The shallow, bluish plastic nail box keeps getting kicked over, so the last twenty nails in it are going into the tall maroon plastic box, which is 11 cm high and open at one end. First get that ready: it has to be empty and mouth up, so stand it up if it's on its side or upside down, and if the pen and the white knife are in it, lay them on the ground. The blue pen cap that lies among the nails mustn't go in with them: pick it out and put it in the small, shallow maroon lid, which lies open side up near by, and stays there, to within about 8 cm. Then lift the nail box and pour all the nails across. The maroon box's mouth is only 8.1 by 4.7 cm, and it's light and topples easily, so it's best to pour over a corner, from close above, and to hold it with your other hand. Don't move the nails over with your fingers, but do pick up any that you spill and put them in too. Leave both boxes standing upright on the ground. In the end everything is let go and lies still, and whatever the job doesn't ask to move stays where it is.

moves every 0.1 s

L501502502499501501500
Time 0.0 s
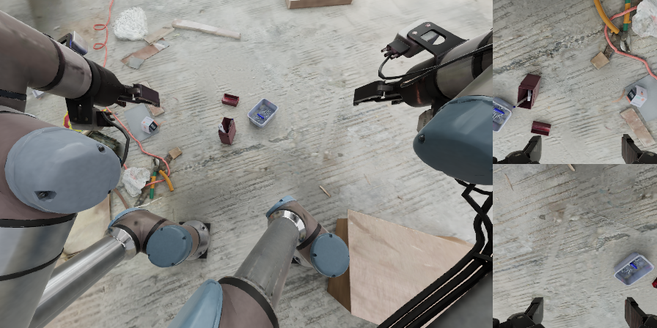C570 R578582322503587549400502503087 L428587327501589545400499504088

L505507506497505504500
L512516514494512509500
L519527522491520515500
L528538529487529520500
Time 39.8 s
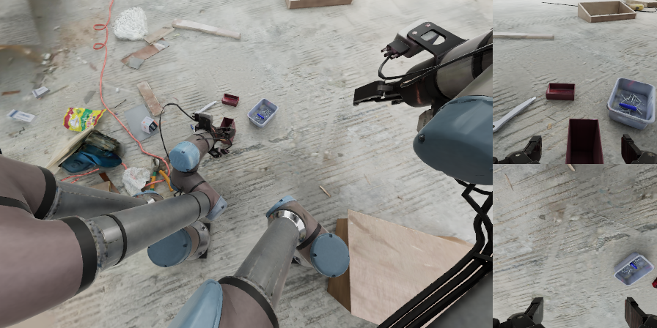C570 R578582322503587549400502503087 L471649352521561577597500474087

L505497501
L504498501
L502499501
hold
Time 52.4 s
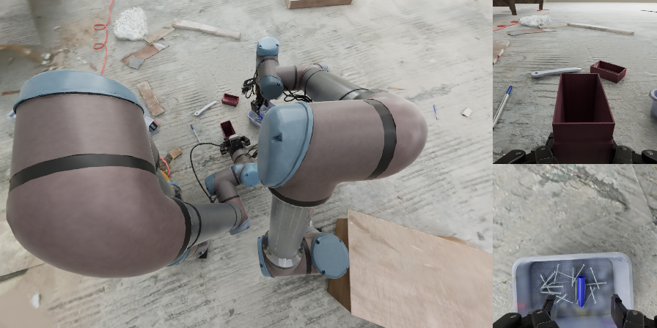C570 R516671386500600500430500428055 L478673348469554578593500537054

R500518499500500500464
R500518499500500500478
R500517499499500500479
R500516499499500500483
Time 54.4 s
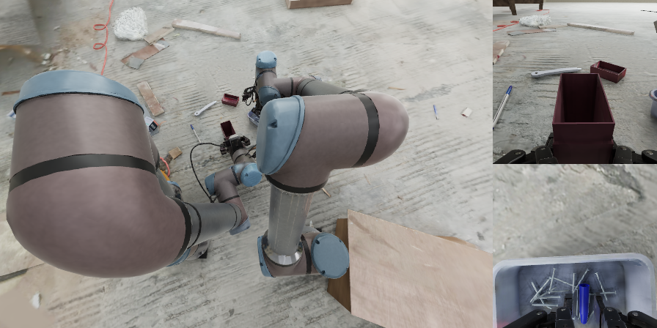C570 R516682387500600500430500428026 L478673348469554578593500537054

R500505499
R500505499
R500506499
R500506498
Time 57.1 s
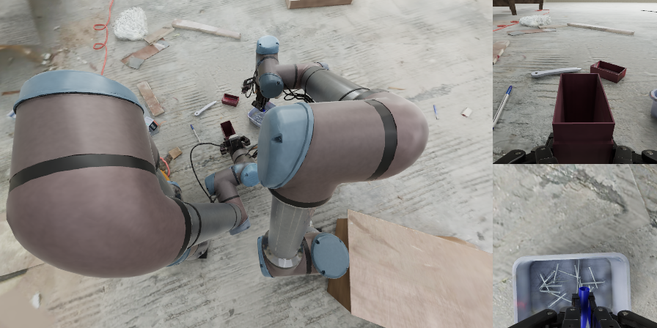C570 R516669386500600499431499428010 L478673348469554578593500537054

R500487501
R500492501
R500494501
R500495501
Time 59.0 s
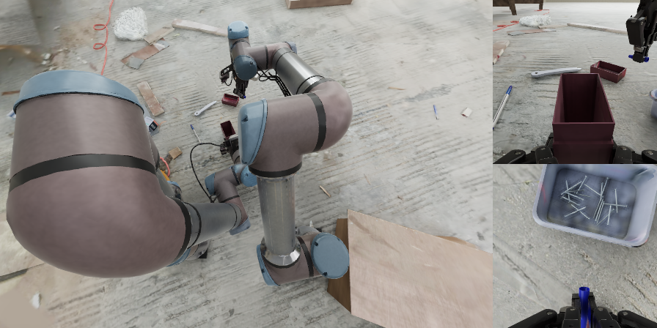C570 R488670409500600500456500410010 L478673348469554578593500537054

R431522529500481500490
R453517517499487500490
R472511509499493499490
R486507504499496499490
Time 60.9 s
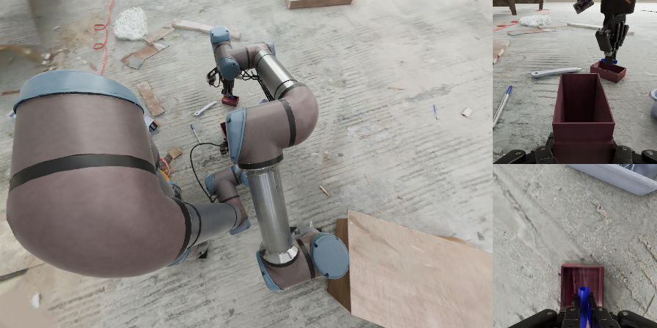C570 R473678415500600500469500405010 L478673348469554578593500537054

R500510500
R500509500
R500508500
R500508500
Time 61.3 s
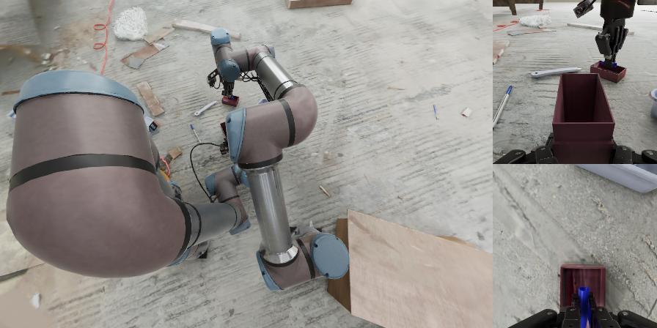C570 R473680415500600500469500405010 L478673348469554578593500537054

R500507500
R500507500
R500506500
R500506500
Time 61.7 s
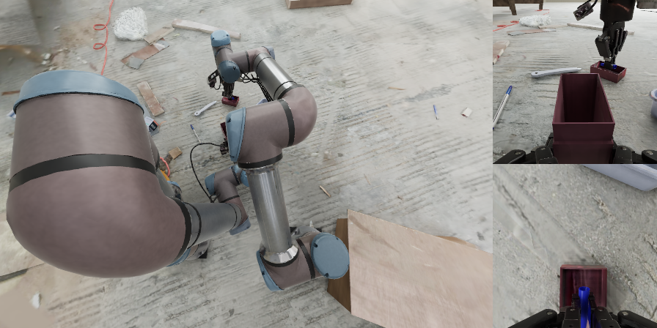C570 R473681415500600500469500405010 L478673348469554578593500537054

R500505500
R500505500
R500505500
R500505500
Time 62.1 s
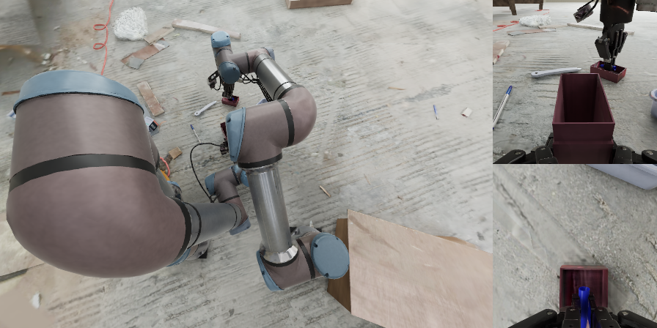C570 R473682415500600500469500405010 L478673348469554578593500537054

R500505500
R500505500
R500505500
R500505500
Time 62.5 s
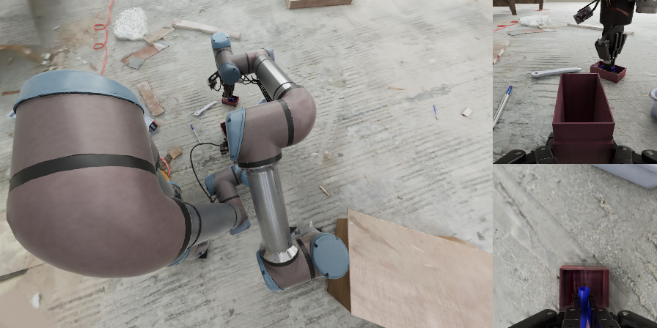C570 R473683415500600500469500405010 L478673348469554578593500537054

R500505500
R500504500
R500503500
hold
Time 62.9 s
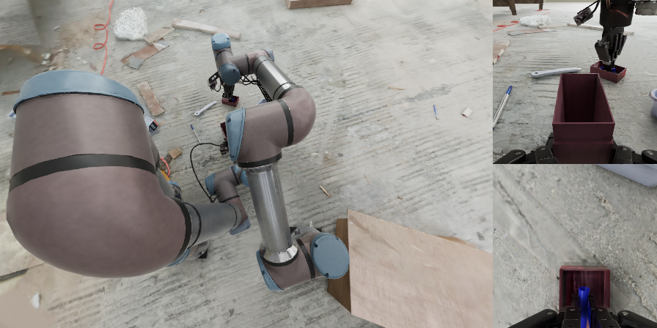C570 R473684416500600500469500405010 L478673348469554578593500537054

hold
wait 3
R500500500500500501514
R500499500500500501510
R500499500500500500510
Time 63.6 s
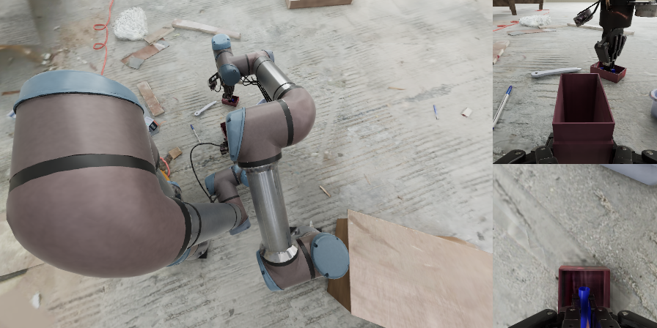C570 R473684415500600499469499405011 L478673348469554578593500537054

R501498500500500500510
R501488500501500500508
R501478500
R500460500
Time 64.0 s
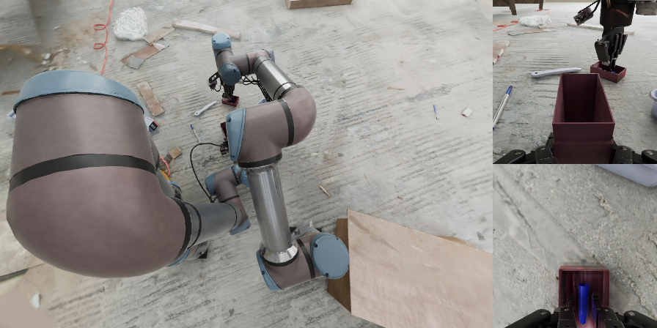C570 R473683415500600500469500405020 L478673348469554578593500537054

R500446500
R500433501
R500424501
R500439501
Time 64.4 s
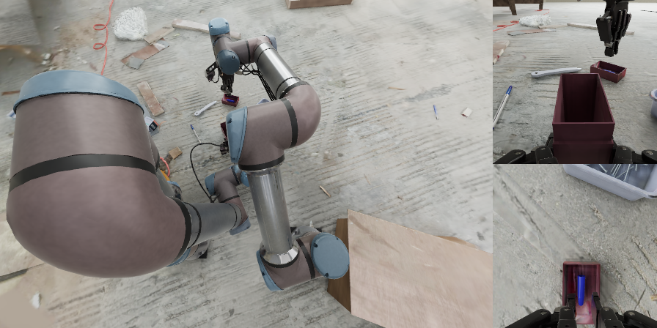C570 R473669415500600500469500405020 L478673348469554578593500537054

R500457501
R500474500
R500486500
R500492500
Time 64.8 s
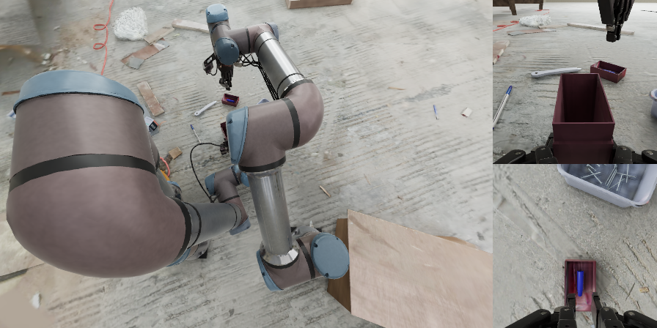C570 R473661415500600500469500405020 L478673348469554578593500537054

R500495501
R500498501
hold
hold
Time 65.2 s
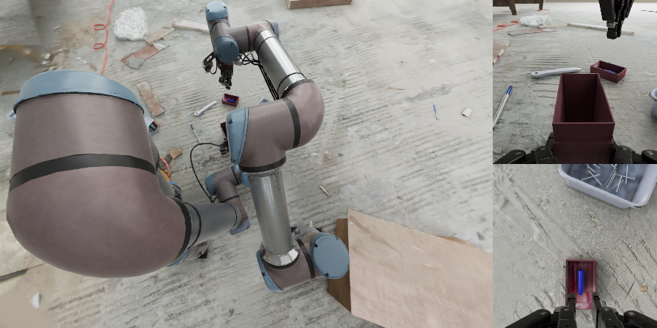C570 R473660416500600500469500405020 L478673348469554578593500537054

hold
R500502500
R500502500
R500502500
R500502499
R500502499
R500502499
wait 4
R500501500499501500500
R503502499498504500500
R507504497496509501500
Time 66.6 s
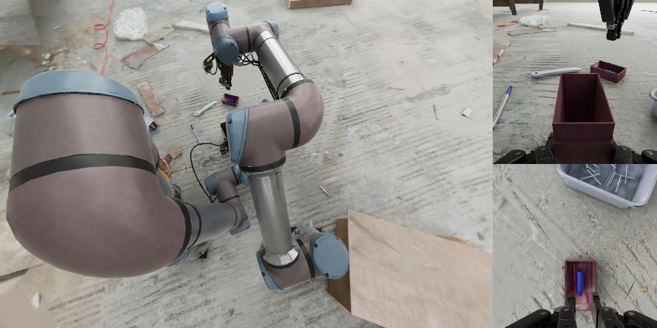C570 R474661415500600499468499405020 L478673348469554578593500537054

R512506495494516501500
R518509493492522502500
R522511490489529502500
R526513488487535501500
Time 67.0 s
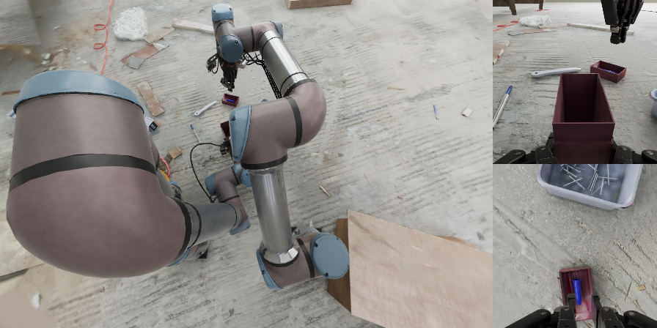C570 R477663413498600493453493412020 L478673348469554578593500537054

R530514486484540501500
R532514484482544500500
R534514482480548498500
R535513480478551497500
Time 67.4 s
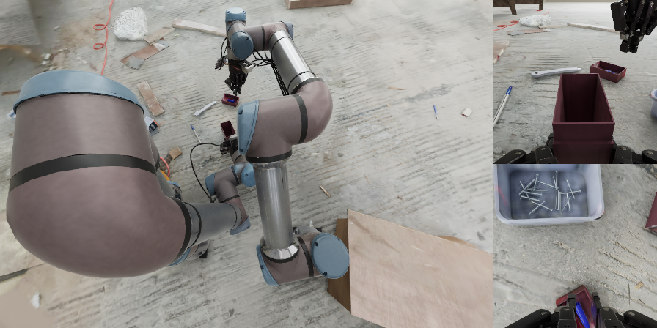C570 R485666409493598480425482436020 L478673348469554578593500537054

R536511479476553495500
R536509478475554494500
R535507478474555493500
R534504479473554491500
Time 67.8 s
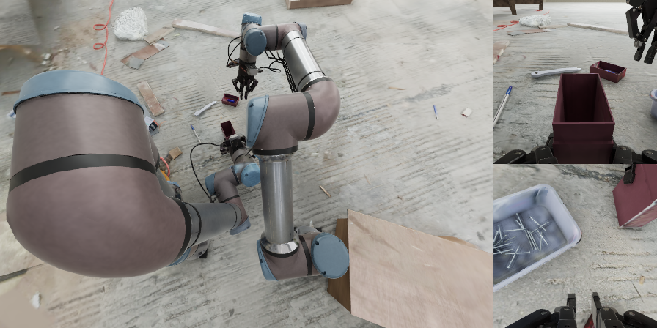C570 R493669404485592465405477480020 L478673348469554578593500537054

R532502479473553490500
R530500481472551490500
R528498482473548489500
R525497484474544489500
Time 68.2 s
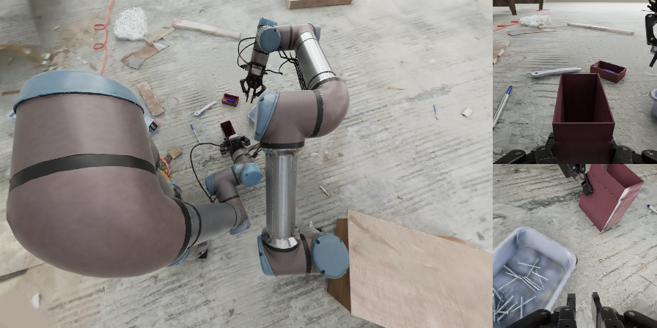C570 R500670399474585453405485526020 L478673348469554578593500537054

R522496486475540489500
R519496488477535490500
R516496490480530492500
R513496493484523493500
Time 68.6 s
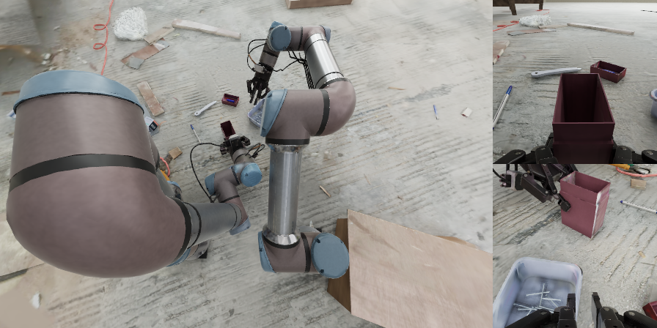C570 R505669396465577446417501555020 L478673348469554578593500537054

R510496495488517495500
R507497498493511497500
R504498499496506498500
R502499500498503499500
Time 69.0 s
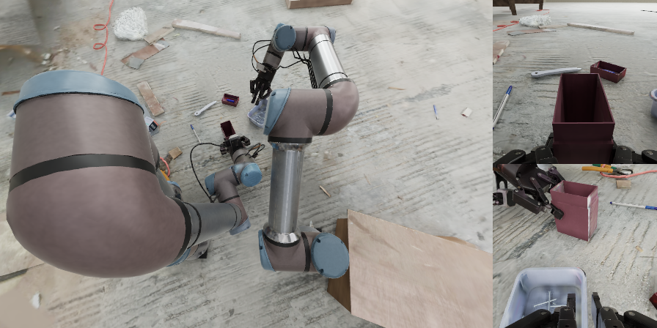C570 R507668395462574445423508564020 L478673348469554578593500537054

hold
hold
hold
hold
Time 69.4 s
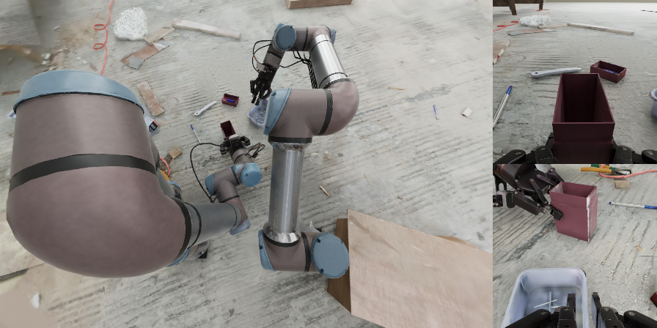C570 R507668394462574444424509565020 L478673348469554578593500537054

hold
R500504500500500500510
R500508500500500500510
R500511500500500500510
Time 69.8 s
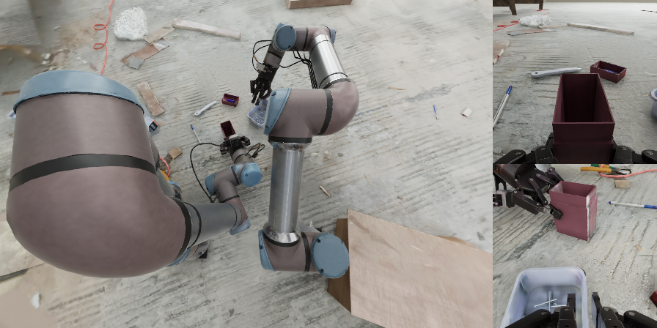C570 R507669395462574445424509565023 L478673348469554578593500537054

R500513499500500500510
R500513499
R500513499
R500511499
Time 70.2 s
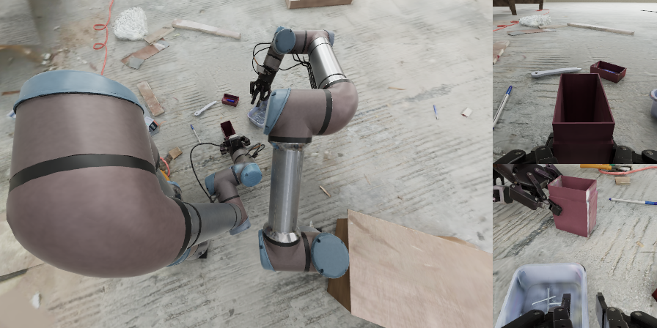C570 R507671395462574445424509565030 L478673348469554578593500537054

R500510499
R500509499
R500509499
R500509499
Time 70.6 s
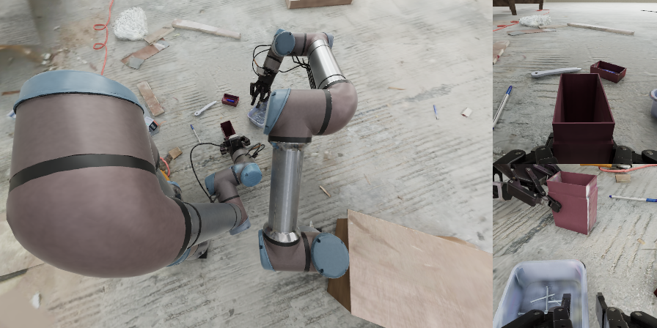C570 R507673395462574445424509565030 L478673348469554578593500537054

R499508499
R499507499
R499507499
R499506499
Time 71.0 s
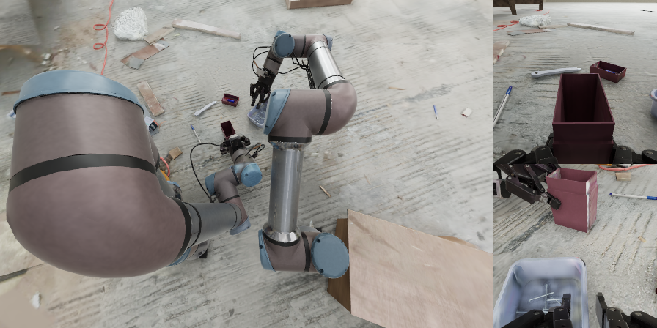C570 R507675395461574445424509565030 L478673348469554578593500537054

R499506499
R499506499
R499505499
R500505499
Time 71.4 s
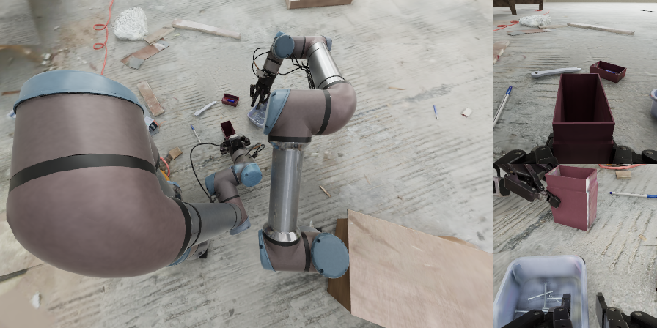C570 R507676395461574445424509565030 L478673348469554578593500537054

R500505499
R499505499
R499506499
R499506499
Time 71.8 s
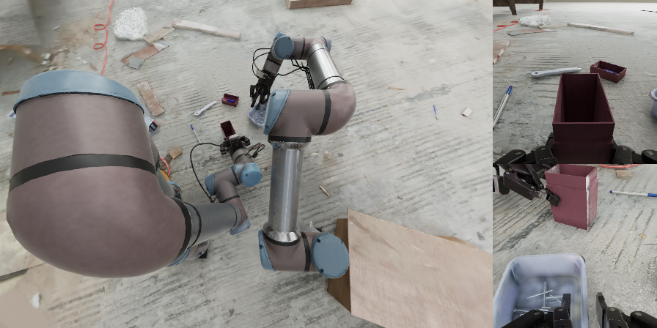C570 R507677395461574445424509565030 L478673348469554578593500537054

R499505499
R499504499
R499503499
R500502499
